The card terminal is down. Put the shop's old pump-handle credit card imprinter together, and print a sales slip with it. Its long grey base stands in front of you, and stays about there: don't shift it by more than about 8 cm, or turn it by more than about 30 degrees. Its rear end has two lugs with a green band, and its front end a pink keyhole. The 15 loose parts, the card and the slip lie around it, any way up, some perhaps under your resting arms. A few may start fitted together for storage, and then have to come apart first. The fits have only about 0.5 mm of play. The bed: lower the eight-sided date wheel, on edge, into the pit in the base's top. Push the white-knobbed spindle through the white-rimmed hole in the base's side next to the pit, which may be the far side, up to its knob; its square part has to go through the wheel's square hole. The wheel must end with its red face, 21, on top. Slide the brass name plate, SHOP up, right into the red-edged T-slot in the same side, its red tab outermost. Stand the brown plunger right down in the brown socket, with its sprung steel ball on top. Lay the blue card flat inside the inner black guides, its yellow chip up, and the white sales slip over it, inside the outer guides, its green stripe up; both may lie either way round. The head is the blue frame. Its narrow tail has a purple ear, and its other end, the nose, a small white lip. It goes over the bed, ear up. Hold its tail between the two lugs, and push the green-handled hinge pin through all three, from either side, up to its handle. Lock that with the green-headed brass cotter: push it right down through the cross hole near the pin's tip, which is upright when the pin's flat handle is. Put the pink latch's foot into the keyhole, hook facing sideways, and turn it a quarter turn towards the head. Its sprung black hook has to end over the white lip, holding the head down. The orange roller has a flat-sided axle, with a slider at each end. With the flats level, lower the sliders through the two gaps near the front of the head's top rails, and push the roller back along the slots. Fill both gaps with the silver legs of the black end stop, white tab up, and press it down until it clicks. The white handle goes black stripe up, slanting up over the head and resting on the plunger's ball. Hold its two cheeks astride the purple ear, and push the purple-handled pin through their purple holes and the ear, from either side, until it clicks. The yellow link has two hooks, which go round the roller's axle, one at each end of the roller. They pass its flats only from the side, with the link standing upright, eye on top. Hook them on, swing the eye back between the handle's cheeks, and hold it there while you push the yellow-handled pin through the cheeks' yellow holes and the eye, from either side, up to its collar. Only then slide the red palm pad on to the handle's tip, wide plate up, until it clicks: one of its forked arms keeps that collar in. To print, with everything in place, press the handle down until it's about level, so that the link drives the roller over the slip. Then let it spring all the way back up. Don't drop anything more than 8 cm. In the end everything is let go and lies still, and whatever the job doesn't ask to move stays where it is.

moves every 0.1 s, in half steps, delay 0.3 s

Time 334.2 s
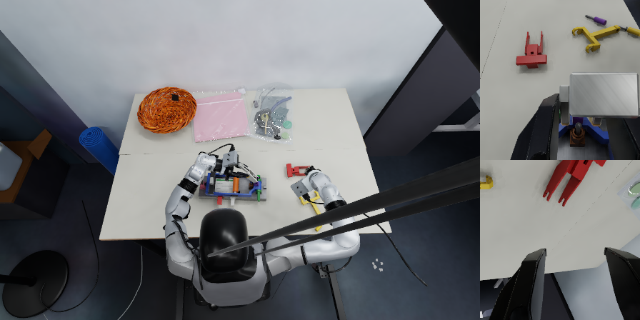C561 R564722356509582557441459569040e568677287 L505719358592540496496499400027e442707320

L499512498
L499514496
L499514498
L499512498
L500510500
L498512501
L498514501
